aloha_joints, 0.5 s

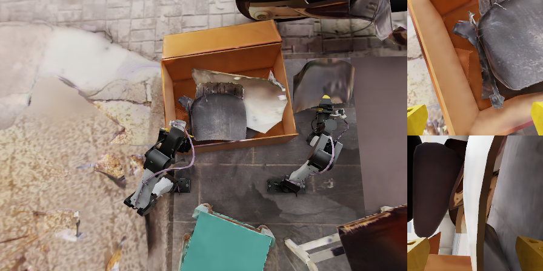R joints -31 115 39 71 -21 76, 439 -505 109, 98 -18 -9, -13 -19 -97, 74. L joints -33 70 101 -88 -16 -11, 223 219 348, 60 -5 -80, -26 -96 -13, 89. Camera 13 11 1443, 18 8 -98, 1 -100 -8
[-0.576, 1.224, 1.762, -1.527, -0.281, -0.187, 0.95, -0.538, 2.015, 0.683, 1.231, -0.361, 1.326, 0.78]

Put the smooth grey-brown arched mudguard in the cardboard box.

[-0.576, 1.224, 1.762, -1.527, -0.281, -0.187, 0.95, -0.534, 2.018, 0.685, 1.217, -0.352, 1.326, 0.75]
